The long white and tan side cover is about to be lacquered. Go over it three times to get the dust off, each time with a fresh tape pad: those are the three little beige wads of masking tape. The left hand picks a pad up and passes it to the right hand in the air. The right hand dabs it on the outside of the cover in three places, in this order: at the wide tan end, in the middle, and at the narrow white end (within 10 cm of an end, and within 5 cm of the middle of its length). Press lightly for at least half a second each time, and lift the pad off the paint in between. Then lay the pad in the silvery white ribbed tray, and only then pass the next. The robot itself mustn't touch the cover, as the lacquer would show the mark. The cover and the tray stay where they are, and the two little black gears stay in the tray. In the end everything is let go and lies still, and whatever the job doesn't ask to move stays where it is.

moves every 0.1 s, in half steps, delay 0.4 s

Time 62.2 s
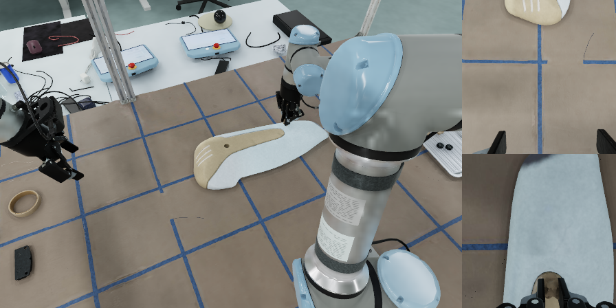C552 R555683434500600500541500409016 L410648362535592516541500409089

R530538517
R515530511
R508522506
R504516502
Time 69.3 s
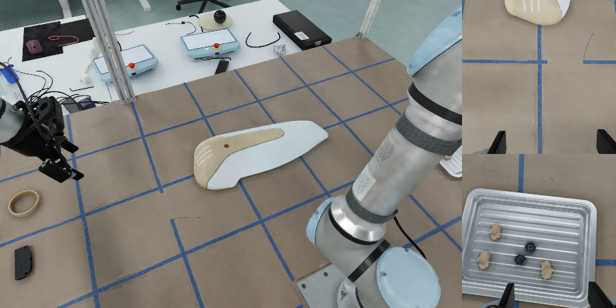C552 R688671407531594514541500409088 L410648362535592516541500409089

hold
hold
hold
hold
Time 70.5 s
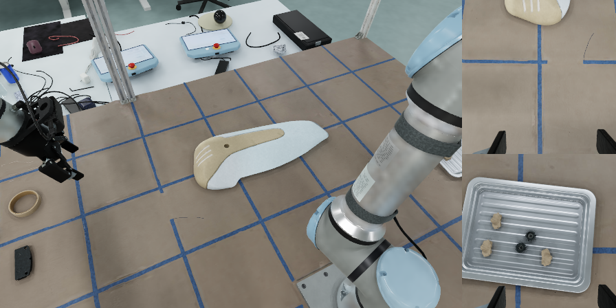C552 R687670407526596512541500409088 L410648362535592516541500409089

hold
hold
hold
hold
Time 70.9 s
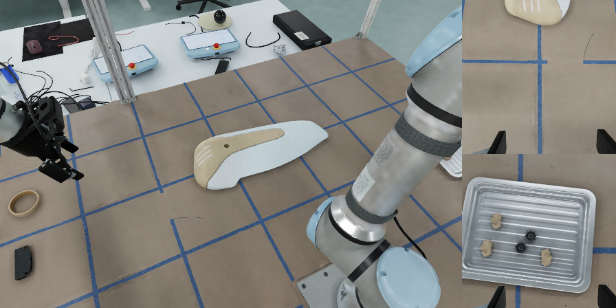C552 R687670407526596512541500409088 L410648362535592516541500409089

done
